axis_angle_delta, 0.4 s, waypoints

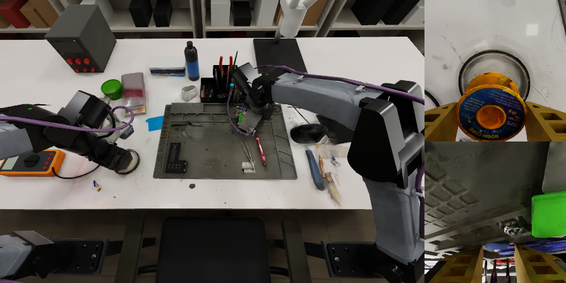R 467 -168 14, 43 -25 -87, 50 86 0, 25. L 261 295 50, 15 -5 -99, -42 -91 -1, 54. Camera 61 -3 542, 46 2 -89, 1 -100 -1

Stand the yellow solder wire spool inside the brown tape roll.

right position: -1.1 0.3 0.9; rotation: 0.18 0.94 0.28 1.8; gripper: 2.5
left position: 0.4 -0.2 -2.6; rotation: 0.13 0.93 0.34 0.3; gripper: 4.2
